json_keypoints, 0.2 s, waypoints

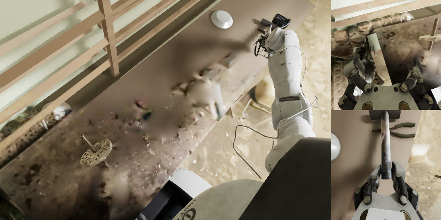R 248 -882 62, 18 -63 -76, -96 -27 0, 27. L 363 337 165, 81 -23 -54, -27 -96 1, 120. Camera 244 33 856, 14 -34 -93, -72 -67 14
{"right": {"points": [226.6, -806.1, 152.7, 271.1, -875.2, 62.2, 225.7, -888.1, 62.0]}, "left": {"points": [265.7, 365.5, 230.5, 343.7, 269.9, 166.4, 381.5, 404.9, 164.5]}}

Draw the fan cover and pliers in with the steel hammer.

{"right": {"points": [206.3, -810.3, 151.9, 232.9, -885.1, 61.4, 213.4, -889.3, 61.3]}}
